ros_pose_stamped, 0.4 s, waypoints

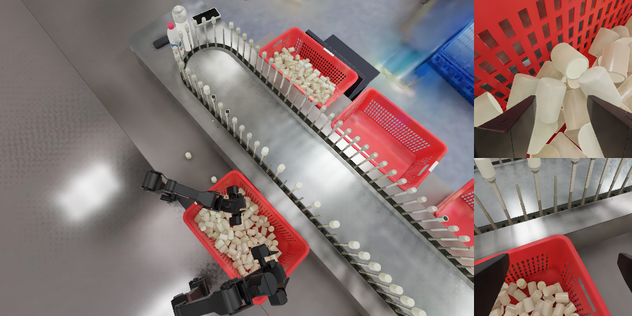R 355 -235 410, 78 0 -63, 0 -100 -1, 86. L 331 38 92, 62 -18 -76, -27 -96 1, 40. Camera 241 -93 1342, 12 29 -95, 93 -36 1
right_pose: {position: {x: 0.3555, y: -0.2354, z: 0.4097}, orientation: {x: -0.902, y: 0.004, z: -0.432, w: 0.003}}
right_gripper: {position: 0.0860}
left_pose: {position: {x: 0.3309, y: 0.0378, z: 0.0918}, orientation: {x: 0.929, y: -0.129, z: 0.343, w: 0.051}}
left_gripper: {position: 0.0400}

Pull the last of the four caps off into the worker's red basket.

right_pose: {position: {x: 0.3555, y: -0.2355, z: 0.4098}, orientation: {x: -0.902, y: 0.004, z: -0.433, w: 0.003}}
left_pose: {position: {x: 0.3646, y: 0.1000, z: 0.2239}, orientation: {x: 0.901, y: -0.072, z: 0.427, w: -0.003}}
